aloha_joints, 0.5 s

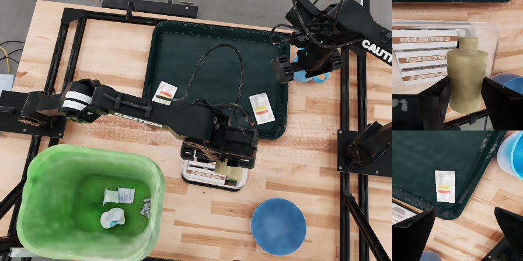R joints -40 91 76 -75 -10 25, 159 -237 158, -12 10 -99, 39 -91 -14, 74. L joints -7 135 131 -67 3 -94, -82 -66 142, -9 -30 -95, -7 -95 31, 33. Camera -222 -1 953, 25 2 -97, 12 -99 1
[-0.126, 2.349, 2.290, -1.176, 0.054, -1.632, 0.41, -0.707, 1.590, 1.324, -1.311, -0.168, 0.433, 0.92]

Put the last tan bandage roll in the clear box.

[-0.125, 2.359, 2.236, -1.129, 0.055, -1.632, 0.28, -0.707, 1.590, 1.324, -1.311, -0.168, 0.433, 0.93]
